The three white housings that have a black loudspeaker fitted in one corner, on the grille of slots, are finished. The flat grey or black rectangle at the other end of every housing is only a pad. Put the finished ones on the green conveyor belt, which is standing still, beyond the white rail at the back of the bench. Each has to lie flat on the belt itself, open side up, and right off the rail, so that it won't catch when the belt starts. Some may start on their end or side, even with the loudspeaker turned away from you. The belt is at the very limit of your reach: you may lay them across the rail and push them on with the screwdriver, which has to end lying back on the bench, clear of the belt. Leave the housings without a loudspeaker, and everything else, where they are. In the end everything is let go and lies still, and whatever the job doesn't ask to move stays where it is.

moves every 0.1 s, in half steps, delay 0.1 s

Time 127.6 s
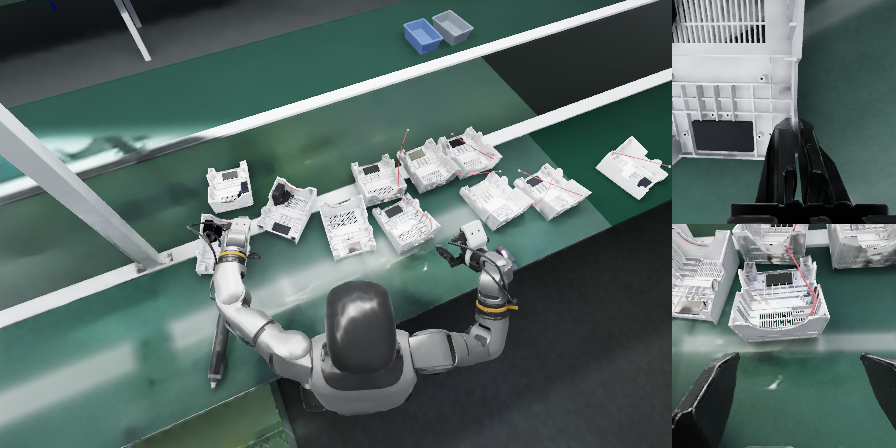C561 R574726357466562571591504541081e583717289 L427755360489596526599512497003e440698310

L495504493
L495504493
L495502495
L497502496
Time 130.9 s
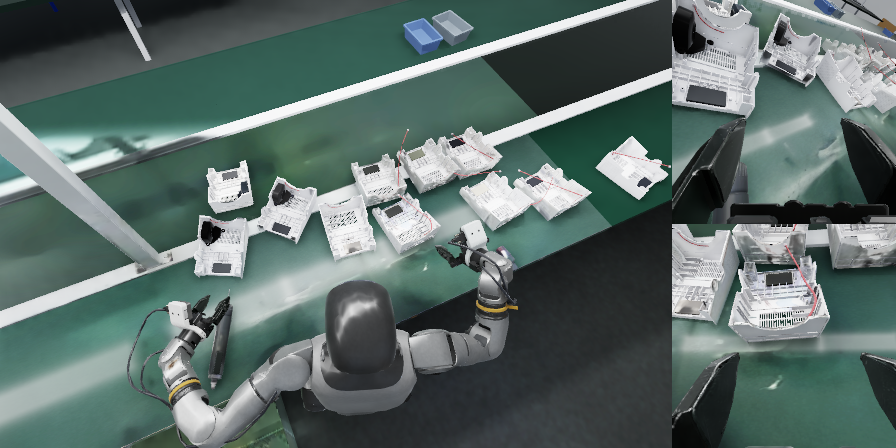C561 R574726357466562571591504541081e583717289 L421730318532529590590462480065e437702246

L465554372480492558500
L475570372472490546500
L483580371466486537500
L496584375464484525500
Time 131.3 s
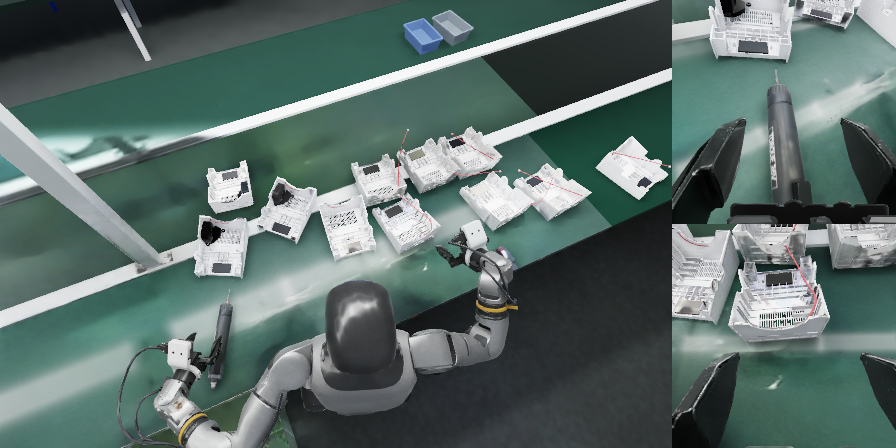C561 R574726357466562571591504541081e583717289 L415740296515546588599491488065e446702235

L501582380465484519500
L502552420475490511500
L500522455485496507500
L498502480492500503500
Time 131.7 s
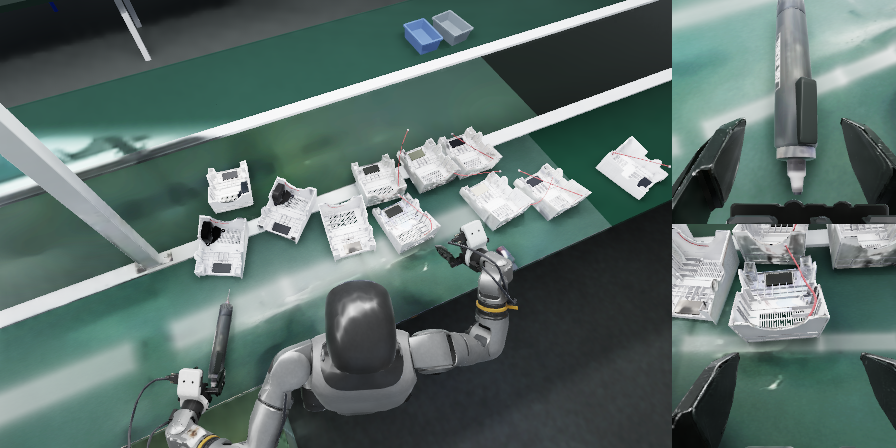C561 R574726357466562571591504541081e583717289 L415753281504560580600499496065e453704231

L497498484
L497498484
L498496486
L498496488
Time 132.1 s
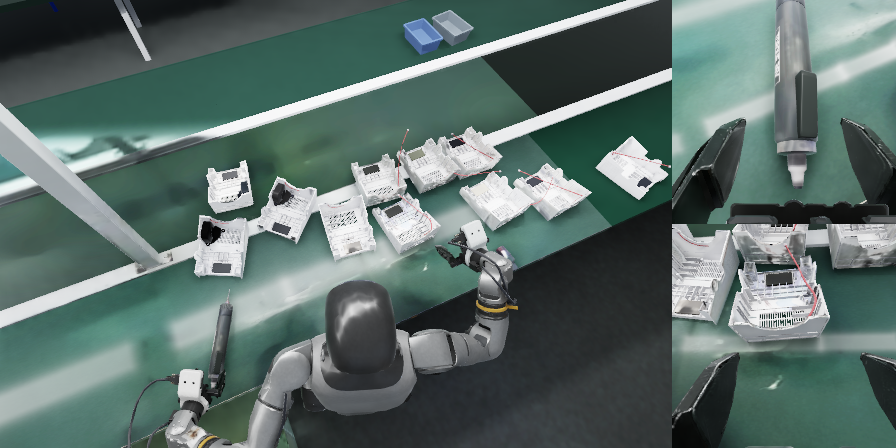C561 R574726357466562571591504541081e583717289 L415753280503561579600500496065e453704231

L499496494
L498496498
hold
hold
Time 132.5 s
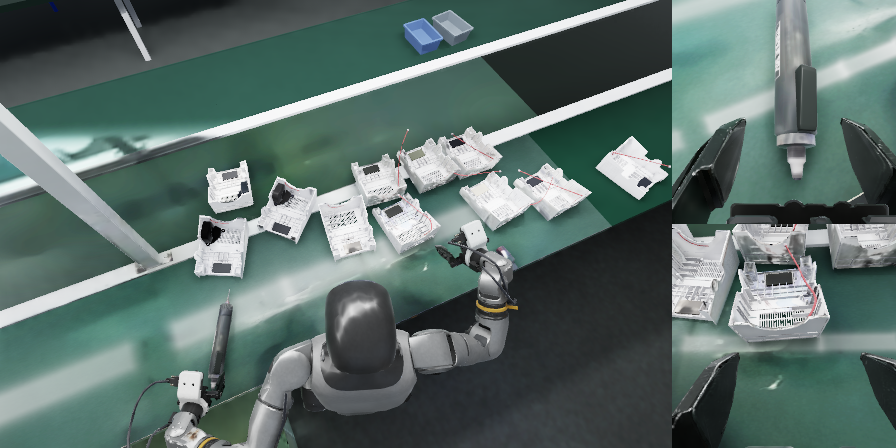C561 R574726357466562571591504541081e583717289 L415753279503562578600500496065e453703231

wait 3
L504510509500498502500
L506518521501498506500
L510532533499500508500
L511540539499500506500
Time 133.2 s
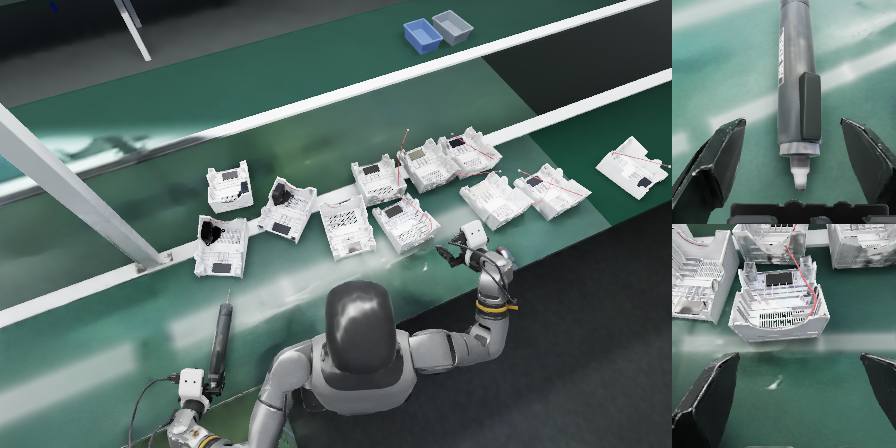C561 R574726357466562571591504541081e583717289 L415754281500561579600503498065e453704231

L509540539498500502493
L508538533498500500493
L505532528496502499493
L505528526
